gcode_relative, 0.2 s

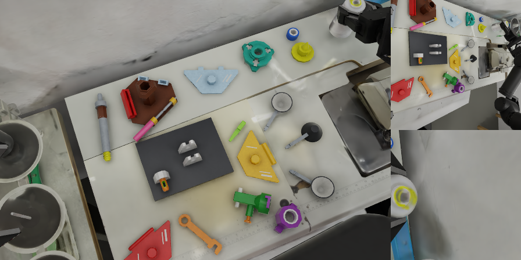R 514 -517 116, 86 -12 -50, -15 -99 -1, 53. L 318 225 336, -6 -71 -70, -100 8 0, 107. Camera 148 47 799, 32 -14 -94, -39 -92 0

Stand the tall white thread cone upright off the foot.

T1 G91 G1 X0.9 Y3.3 Z-4.4 A0.0 B0.0 C0.0 S12.3
